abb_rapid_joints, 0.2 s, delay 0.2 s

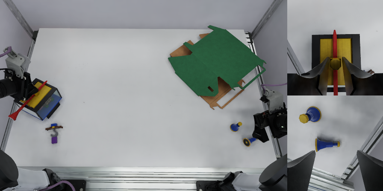R joints -45 88 58 -54 -23 -67, 215 -471 84, 34 19 -92, 40 -92 -4, 83. L joints 30 90 68 -36 37 46, 355 425 143, 65 -32 -69, -45 -89 -1, 20. Camera 1 -7 860, 42 0 -91, 1 -100 0
T_ROB_R: MoveAbsJ [-44.7,87.7,58.5,-54.1,-22.6,-67.3], vmax, fine, tool0;
T_ROB_R: g_MoveTo 83.2;
T_ROB_L: MoveAbsJ [30.1,90.2,67.9,-36.4,36.7,46.1], vmax, fine, tool0;
T_ROB_L: g_MoveTo 19.6;

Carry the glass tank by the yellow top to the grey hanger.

T_ROB_R: g_MoveTo 84.5;
T_ROB_L: MoveAbsJ [29.8,92.2,67.4,-34.3,39.0,46.3], vmax, fine, tool0;
T_ROB_L: g_MoveTo 43.8;
